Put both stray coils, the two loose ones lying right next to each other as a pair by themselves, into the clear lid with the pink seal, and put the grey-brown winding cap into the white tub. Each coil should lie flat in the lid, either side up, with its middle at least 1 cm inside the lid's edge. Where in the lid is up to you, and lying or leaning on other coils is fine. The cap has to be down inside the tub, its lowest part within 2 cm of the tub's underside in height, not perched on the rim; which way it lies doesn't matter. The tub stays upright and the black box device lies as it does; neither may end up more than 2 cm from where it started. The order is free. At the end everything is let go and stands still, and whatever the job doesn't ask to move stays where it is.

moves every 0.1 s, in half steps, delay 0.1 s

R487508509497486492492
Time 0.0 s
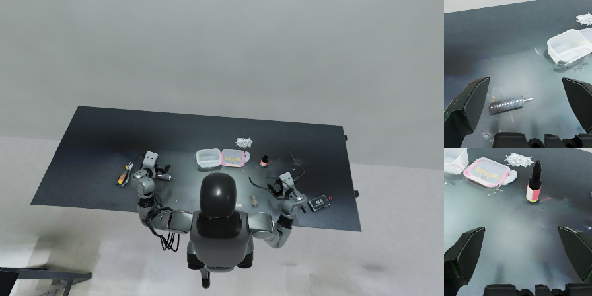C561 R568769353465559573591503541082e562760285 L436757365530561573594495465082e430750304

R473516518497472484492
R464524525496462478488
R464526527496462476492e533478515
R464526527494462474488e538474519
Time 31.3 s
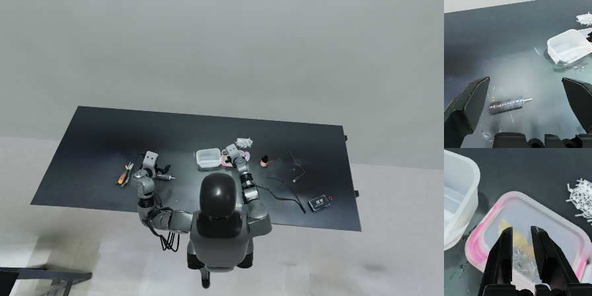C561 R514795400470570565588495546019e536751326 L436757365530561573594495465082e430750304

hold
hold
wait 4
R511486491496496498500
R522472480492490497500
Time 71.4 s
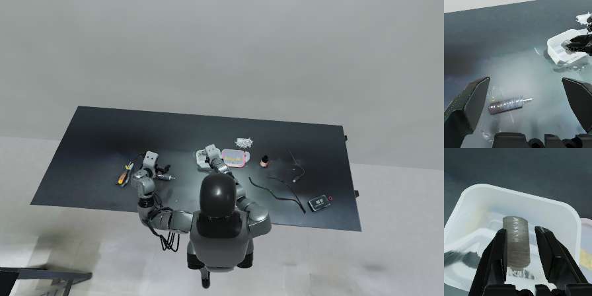C561 R488791396472570566592500539028e520745327 L436757365530561573594495465082e430750304

R502506496
hold
hold
hold
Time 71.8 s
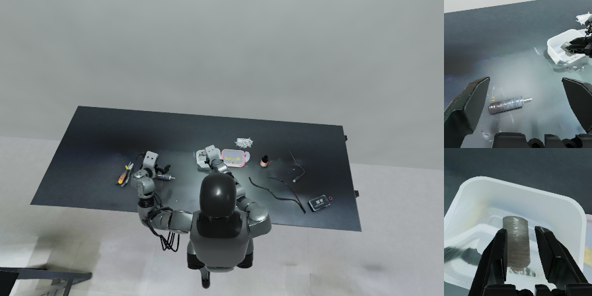C561 R488792396473571565592499539028e520745327 L436757365530561573594495465082e430750304

hold
R500502500500500500515
R500500500500500500515
R500502500500500500512
hold
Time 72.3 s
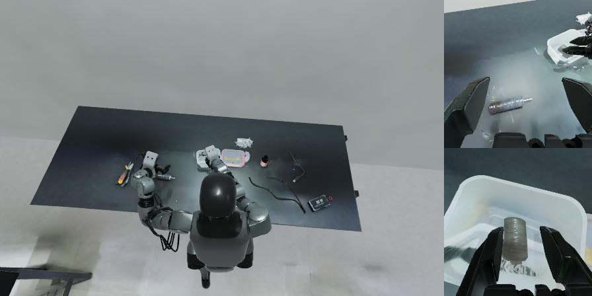C561 R488792396473571565592499539040e520745327 L436757365530561573594495465082e430750304

hold
hold
hold
R500476500
R502456500
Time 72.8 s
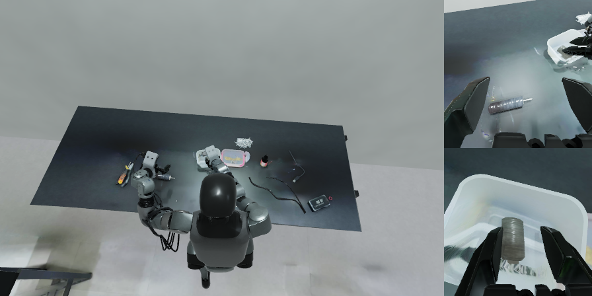C561 R488792396473572565592499539041e520745327 L436757365530561573594495465082e430750304

R507430491
R510418481
R521410466
R530408453
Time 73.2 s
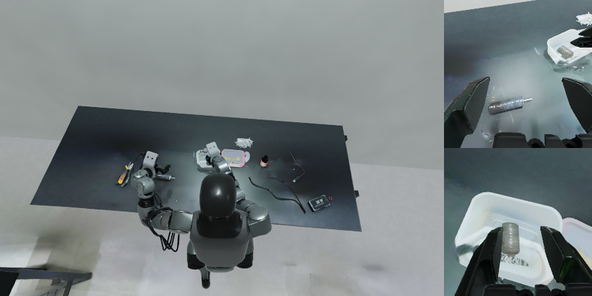C561 R490781395473571565592500538041e520748324 L436757365530561573594495465082e430750304

R532420447
R534428449
R521460464
R514486481
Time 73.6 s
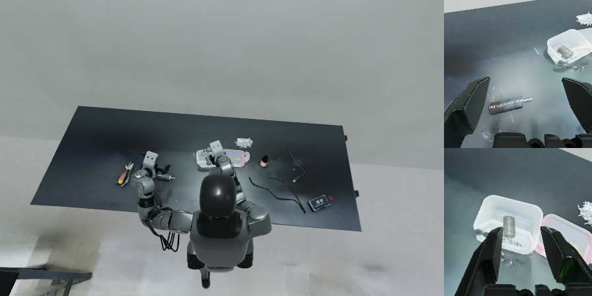C561 R494766388472570565592500539041e521750323 L436757365530561573594495465082e430750304

R505504492
R502506494
R502506496
R502506496
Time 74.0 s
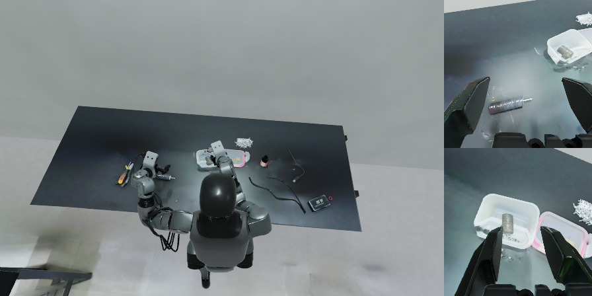C561 R496765386473571565592499539041e521750323 L436757365530561573594495465082e430750304

R502506496
R500504498
hold
hold
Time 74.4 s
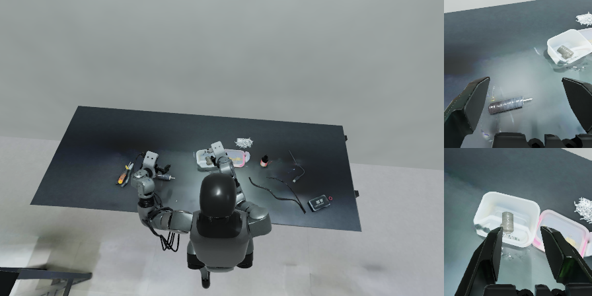C561 R496766386473571565592499539041e521750322 L436757365530561573594495465082e430750304

hold
hold
hold
hold
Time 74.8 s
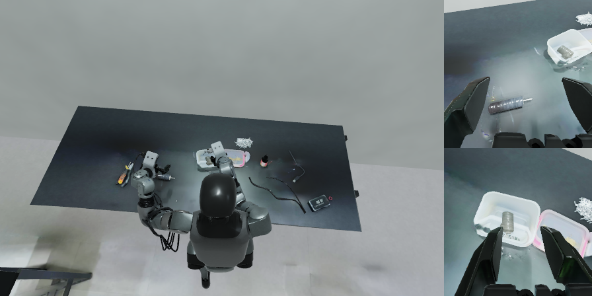C561 R496766386473571565592499539041e521750322 L436757365530561573594495465082e430750304

hold
hold
hold
hold
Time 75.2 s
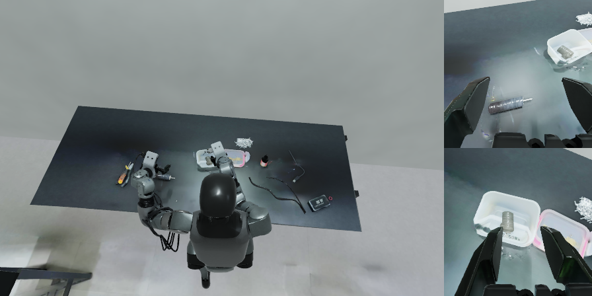C561 R496766386473571565592500539041e521750322 L436757365530561573594495465082e430750304

hold
hold
hold
hold
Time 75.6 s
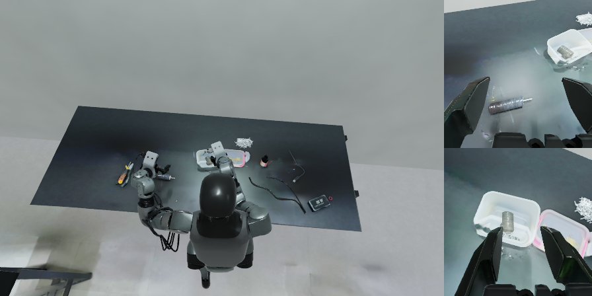C561 R496766386473571565592500539041e521750322 L436757365530561573594495465082e430750304

done
